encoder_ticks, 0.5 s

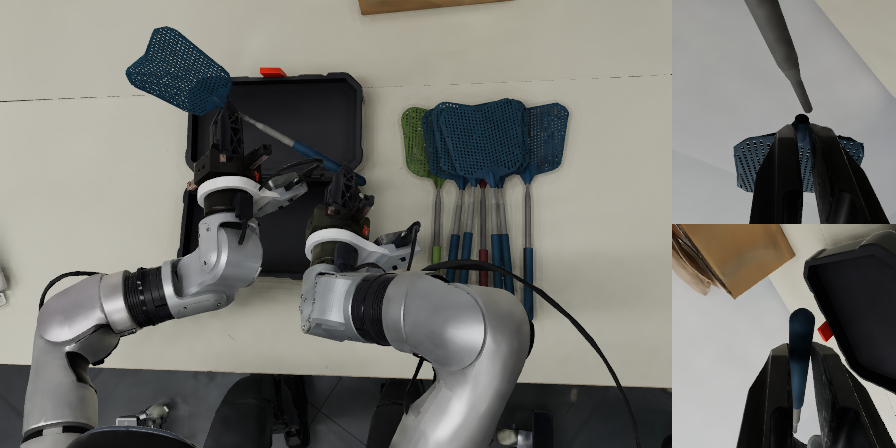R joints -117 -48 119 -25 -81 -23 66, 366 -79 155, 91 0 -41, -35 49 -79, 12. L joints -78 29 -76 3 91 48 -78, 427 46 209, 97 15 -20, -24 72 -65, 8. Camera 145 -201 864, 22 17 -96, 2 -98 -17
721,1504,3396,1758,1124,1783,2796,12,1155,2378,1182,2077,3081,2590,1158,8

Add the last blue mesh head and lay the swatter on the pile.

721,1504,3396,1758,1124,1783,2796,0,1159,2377,1178,2077,3083,2591,1154,0
